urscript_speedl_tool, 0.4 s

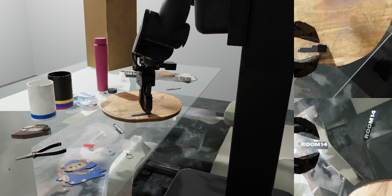R 7 468 1600, 0 100 0, -69 0 -72, 37. L -4 449 1123, 0 100 0, 31 0 -95, 36. Camera 481, 0 33 94, 100 -1 0

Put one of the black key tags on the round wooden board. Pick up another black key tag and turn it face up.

speedl(in_tool([0.002, -0.001, 0.000, 0.00, 0.00, 0.00]), a=5) # right
rq_move(159) # right
speedl(in_tool([0.000, 0.000, 0.000, 0.00, 0.00, 0.00]), a=5) # left
rq_move(161) # left
